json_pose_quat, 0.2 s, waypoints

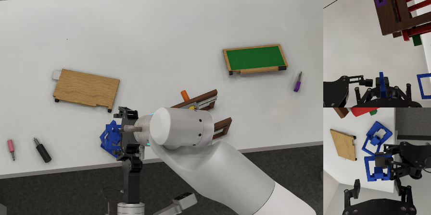R 513 138 175, 31 42 -85, -95 13 -28, 68. L 514 115 128, 95 -12 29, 31 27 -91, 8. Camera 193 89 1060, 38 -5 -92, -12 -99 0
{"right": {"position": [0.513, 0.138, 0.175], "rotation": [0.268, -0.656, 0.704, 0.051], "gripper": 0.068}, "left": {"position": [0.514, 0.115, 0.128], "rotation": [0.617, -0.322, 0.503, -0.512], "gripper": 0.008}}

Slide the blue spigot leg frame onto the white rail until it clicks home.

{"right": {"position": [0.512, 0.142, 0.164], "rotation": [0.271, -0.658, 0.701, 0.055]}, "left": {"gripper": 0.000}}
